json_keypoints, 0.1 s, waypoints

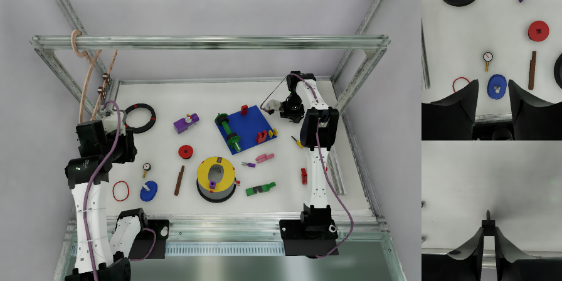R 485 -351 24, -4 0 -100, 100 -6 -4, 15. L 220 311 267, 73 -7 -68, -9 -100 1, 38. Camera -167 16 969, 51 3 -86, -1 -100 -4
{"right": {"points": [490.3, -350.7, 143.8, 467.9, -350.1, 24.7, 502.7, -352.1, 23.2]}, "left": {"points": [131.7, 320.0, 348.4, 217.2, 282.0, 267.8, 222.4, 340.2, 267.1]}}

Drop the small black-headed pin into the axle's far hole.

{"right": {"points": [478.2, -340.6, 176.1, 467.3, -340.4, 56.2, 487.3, -341.6, 56.1]}, "left": {"points": [131.1, 319.1, 348.1, 217.4, 281.3, 268.1, 222.4, 340.5, 267.5]}}
